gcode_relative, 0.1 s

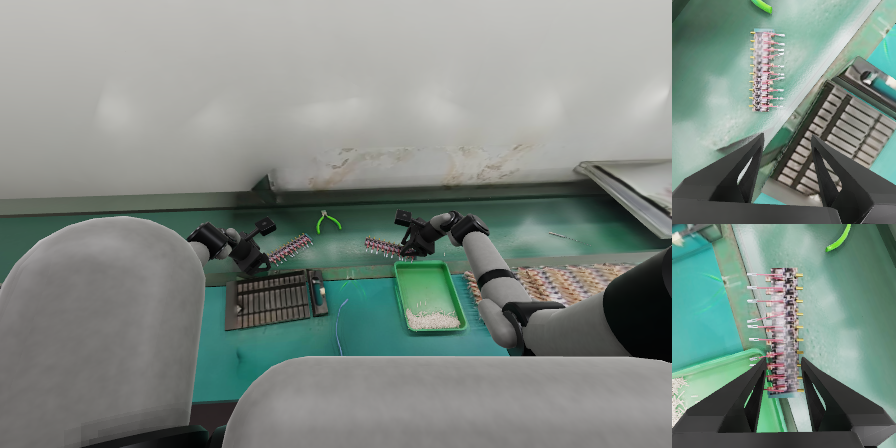R 588 -158 66, 14 51 -85, 97 -25 0, 42. L 532 266 72, 29 -35 -89, -77 -64 1, 59. Base. Camera 63 59 709, 70 -1 -72, 0 -100 1

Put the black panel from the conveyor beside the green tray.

T1 G91 G1 X1.3 Y7.5 Z2.3 A0.4 B-0.4 C0.6 S0.0
T2 G91 G1 X0.0 Y0.0 Z0.0 A0.0 B0.0 C0.0 S60.1
